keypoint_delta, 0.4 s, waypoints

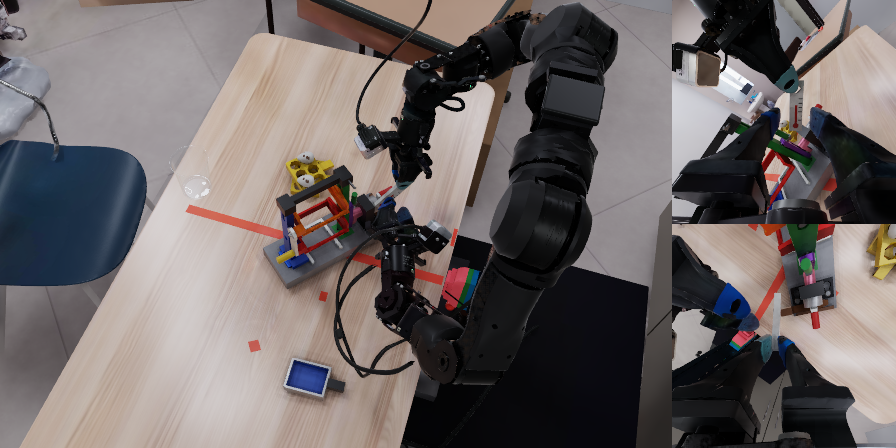R 119 983 723, -13 95 -29, -29 24 93, 7. L 108 999 676, 2 -2 100, 64 77 0, 33. Camera 1151, 0 84 54, 100 0 0

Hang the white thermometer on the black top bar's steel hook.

R499500501496501506500497493 L507502525492503501486496498
